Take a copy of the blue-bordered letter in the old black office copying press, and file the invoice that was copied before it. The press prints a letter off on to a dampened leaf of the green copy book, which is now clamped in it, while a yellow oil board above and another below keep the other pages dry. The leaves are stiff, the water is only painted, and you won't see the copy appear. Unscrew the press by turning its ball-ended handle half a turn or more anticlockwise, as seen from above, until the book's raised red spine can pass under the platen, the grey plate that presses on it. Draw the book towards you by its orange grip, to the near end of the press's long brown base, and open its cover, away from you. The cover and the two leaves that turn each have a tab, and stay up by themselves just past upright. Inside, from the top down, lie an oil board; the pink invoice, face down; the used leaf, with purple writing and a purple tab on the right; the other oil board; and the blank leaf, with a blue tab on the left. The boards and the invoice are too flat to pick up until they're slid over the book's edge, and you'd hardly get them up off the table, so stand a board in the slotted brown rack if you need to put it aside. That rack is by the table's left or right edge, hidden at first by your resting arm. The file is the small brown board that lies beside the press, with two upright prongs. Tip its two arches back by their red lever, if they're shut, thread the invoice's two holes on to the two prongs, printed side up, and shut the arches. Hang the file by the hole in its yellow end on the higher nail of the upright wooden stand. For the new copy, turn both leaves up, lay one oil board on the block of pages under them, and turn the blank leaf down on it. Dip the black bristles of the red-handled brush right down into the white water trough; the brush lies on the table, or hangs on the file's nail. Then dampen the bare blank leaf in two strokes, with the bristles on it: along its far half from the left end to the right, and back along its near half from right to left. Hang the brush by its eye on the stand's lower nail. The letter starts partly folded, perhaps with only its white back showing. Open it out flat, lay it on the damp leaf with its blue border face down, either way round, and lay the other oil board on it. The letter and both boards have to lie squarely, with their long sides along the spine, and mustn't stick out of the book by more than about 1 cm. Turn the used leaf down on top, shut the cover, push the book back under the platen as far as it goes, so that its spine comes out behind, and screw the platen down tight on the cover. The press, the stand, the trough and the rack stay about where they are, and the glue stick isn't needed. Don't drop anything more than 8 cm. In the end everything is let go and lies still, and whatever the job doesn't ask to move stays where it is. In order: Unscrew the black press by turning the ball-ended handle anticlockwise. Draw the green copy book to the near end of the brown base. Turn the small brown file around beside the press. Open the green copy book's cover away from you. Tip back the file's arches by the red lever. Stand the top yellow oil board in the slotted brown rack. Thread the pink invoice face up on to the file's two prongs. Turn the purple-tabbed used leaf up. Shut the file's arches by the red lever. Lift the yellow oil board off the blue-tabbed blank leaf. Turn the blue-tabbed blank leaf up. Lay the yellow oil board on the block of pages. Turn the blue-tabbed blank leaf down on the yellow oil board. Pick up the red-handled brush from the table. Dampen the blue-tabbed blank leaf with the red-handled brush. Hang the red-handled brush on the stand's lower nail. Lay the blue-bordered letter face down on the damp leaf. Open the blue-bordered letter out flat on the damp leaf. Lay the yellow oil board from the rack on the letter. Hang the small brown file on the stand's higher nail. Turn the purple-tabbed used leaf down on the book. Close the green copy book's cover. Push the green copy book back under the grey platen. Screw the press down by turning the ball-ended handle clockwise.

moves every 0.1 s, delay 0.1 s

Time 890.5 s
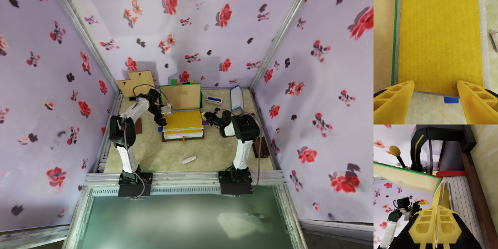C559 R527713400420516558516599494000 L469710381552586503508498400074

R501483500505499502500 L498498499
R501484499505499501500 L499497499
R501484500505500501500 L499498499
R501484500505500501500 L498497499
R501484500505500501500 L498498499
R501484500505500501500 L498498499
R501484500505500501500 L499498499
R501485500505500501500 L498498499
R501487500504500501500 L498499499
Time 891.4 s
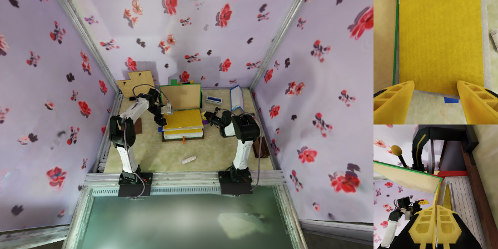C559 R527711399420515558516599495000 L469709382552585504508499400074

R501489501504500501500 L498501499
R500490501504499501500 L498502499
R500490501504499501500 L498502499
R499493501504500501514 L489492497
R498497501504500501508 L479483495498497500500
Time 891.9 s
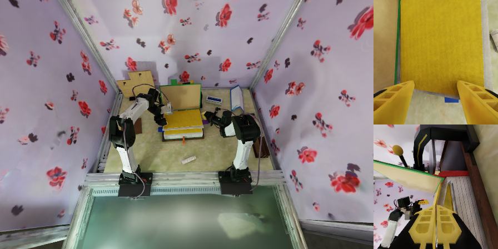C559 R527711399420515558515599496002 L469709382552585504508500400074

R498500501503500501510 L474488490497498500500
R497508501 L470496485495498501500
R497514500499501500510 L473502489498499500500
R497520500498501500507 L478508492499501499500
R498525501497501500511 L481520493497501499500
